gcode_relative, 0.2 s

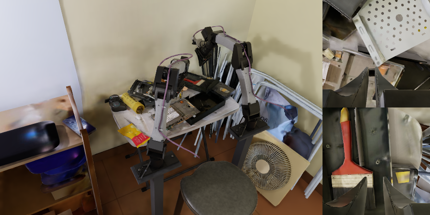R 512 -295 151, 51 15 -85, 26 -96 -1, 21. L 330 6 109, 46 6 -88, 46 -87 17, 8. Camera -639 590 930, 69 -35 -63, -45 -89 0

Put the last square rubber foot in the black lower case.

T2 G91 G1 X-5.2 Y-27.5 Z-1.5 A-1.6 B1.2 C-5.6 S0.0
